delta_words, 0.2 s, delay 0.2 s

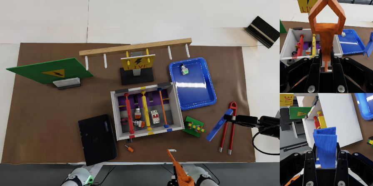R 395 566 -27, -85 49 21, 46 87 -19, 37. L 145 483 -205, -2 53 85, 100 -4 5, 20. Camera 866, 2 99 15, 100 -2 0

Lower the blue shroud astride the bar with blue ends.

R left 38 down 19 near 99 tipnear 8 ccw 17 tipright 8 close 37 L right 23 down 3 near 12 tipnear 4 cw 2 tipright 2 close 20
